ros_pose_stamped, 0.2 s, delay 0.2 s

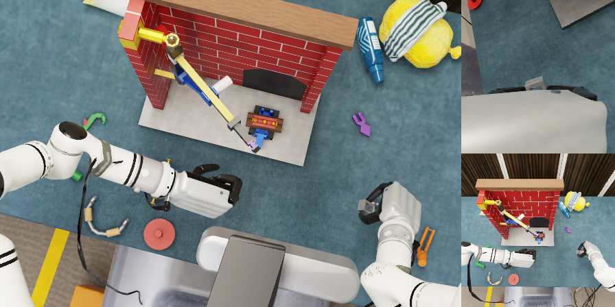R 362 -259 108, -10 58 -81, 87 -34 -35, 25, tips -13 77 128, -11 125 134, -17 90 80, -35 89 75, -54 94 72. L 355 29 209, 56 -21 -80, -50 -85 -13, 30, tips 20 70 130, 23 121 135, 24 86 78, 40 87 71, 58 93 65. Camera 195 -17 1360, 17 4 -98, 21 -98 0
right_pose: {position: {x: 0.3621, y: -0.2592, z: 0.1079}, orientation: {x: -0.811, y: -0.497, z: -0.112, w: 0.287}}
right_gripper: {position: 0.0248}
right_thumb: {thumb_x: -0.0129, thumb_y: 0.0770, thumb_z: 0.1280}
right_index: {index_x: -0.0114, index_y: 0.1247, index_z: 0.1340}
right_middle: {middle_x: -0.0171, middle_y: 0.0897, middle_z: 0.0804}
right_ring: {ring_x: -0.0349, ring_y: 0.0890, ring_z: 0.0753}
right_little: {little_x: -0.0540, little_y: 0.0944, little_z: 0.0722}
left_pose: {position: {x: 0.3547, y: 0.0291, z: 0.2087}, orientation: {x: 0.911, y: -0.269, z: 0.313, w: 0.020}}
left_gripper: {position: 0.0297}
left_thumb: {thumb_x: 0.0200, thumb_y: 0.0696, thumb_z: 0.1296}
left_index: {index_x: 0.0235, index_y: 0.1214, index_z: 0.1354}
left_middle: {middle_x: 0.0237, middle_y: 0.0857, middle_z: 0.0785}
left_ring: {ring_x: 0.0405, ring_y: 0.0870, ring_z: 0.0709}
left_little: {little_x: 0.0581, little_y: 0.0935, little_z: 0.0646}

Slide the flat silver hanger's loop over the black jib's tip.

right_pose: {position: {x: 0.3692, y: -0.1454, z: 0.1409}, orientation: {x: -0.835, y: -0.266, z: -0.170, w: 0.451}}
right_gripper: {position: 0.0000}
right_thumb: {thumb_x: -0.0129, thumb_y: 0.0769, thumb_z: 0.1280}
right_middle: {middle_x: -0.0172, middle_y: 0.0897, middle_z: 0.0805}
right_little: {little_x: -0.0540, little_y: 0.0944, little_z: 0.0721}
left_pose: {position: {x: 0.3289, y: -0.0031, z: 0.1564}, orientation: {x: 0.960, y: -0.168, z: 0.182, w: 0.133}}
left_gripper: {position: 0.0361}
left_thumb: {thumb_x: 0.0200, thumb_y: 0.0697, thumb_z: 0.1295}
left_index: {index_x: 0.0235, index_y: 0.1213, index_z: 0.1354}
left_ring: {ring_x: 0.0404, ring_y: 0.0870, ring_z: 0.0708}
